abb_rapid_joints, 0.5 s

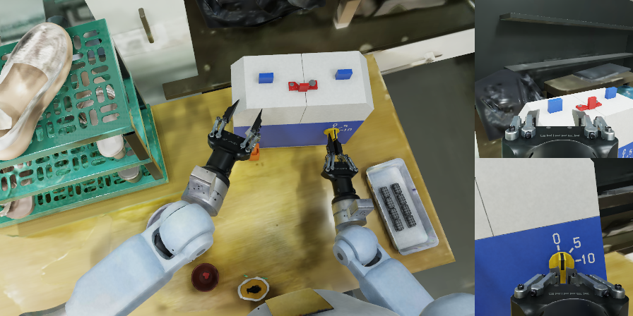R joints -88 71 17 108 25 12 26, 449 -262 133, 97 -16 -18, -20 -96 -19, 10. L joints 25 -43 27 -128 -61 21 -31, 493 -39 366, 76 -61 -22, -62 -78 1, 52. Camera 170 71 1178, 26 -7 -96, -26 -97 0
T_ROB_R: MoveAbsJ [-87.9,70.9,16.5,107.9,25.0,12.0,26.3], vmax, fine, tool0;
T_ROB_R: g_MoveTo 10.1;
T_ROB_L: MoveAbsJ [25.3,-43.4,27.3,-128.3,-60.6,21.0,-30.9], vmax, fine, tool0;
T_ROB_L: g_MoveTo 51.6;

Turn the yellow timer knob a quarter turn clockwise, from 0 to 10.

T_ROB_R: MoveAbsJ [-89.1,71.1,19.6,106.7,47.6,19.5,12.6], vmax, fine, tool0;
T_ROB_R: g_MoveTo 2.3;
T_ROB_L: g_MoveTo 51.9;
